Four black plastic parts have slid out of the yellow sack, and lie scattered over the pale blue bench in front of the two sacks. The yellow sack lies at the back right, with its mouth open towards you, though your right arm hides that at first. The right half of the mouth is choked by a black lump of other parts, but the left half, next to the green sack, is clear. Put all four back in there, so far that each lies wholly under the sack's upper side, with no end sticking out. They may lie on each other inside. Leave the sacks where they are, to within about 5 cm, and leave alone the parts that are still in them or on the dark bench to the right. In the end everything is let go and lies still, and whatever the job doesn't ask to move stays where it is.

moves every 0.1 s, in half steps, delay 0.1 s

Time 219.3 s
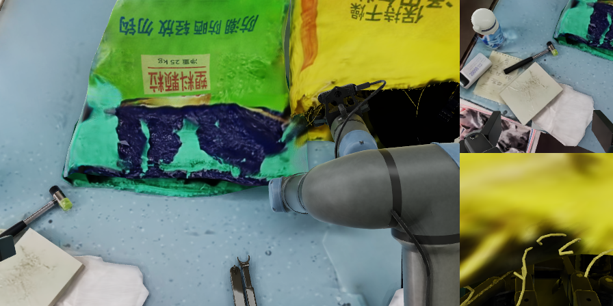C559 R565788465500555584594472518031 L408691324486586549597501525087

R500500500500500500507
R501498490
R501496480
R503486449
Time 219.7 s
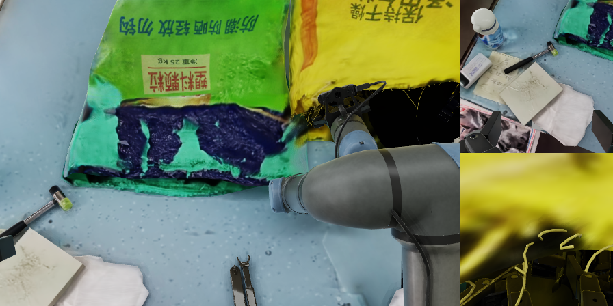C559 R565788464500555584594472518041 L408691324486586549597501525087

R502476426
R504468394499502504500
R503464381498504508500
R502466385498510514509
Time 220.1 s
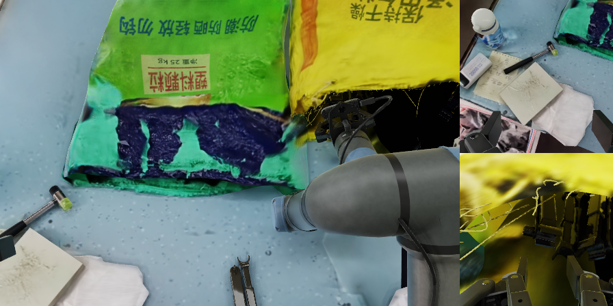C559 R566785449500555583595473518041 L408691324486586549597501525087

R498468401497514520509
R498478434497514518508
R499484454498510514500
R499494481500506506500
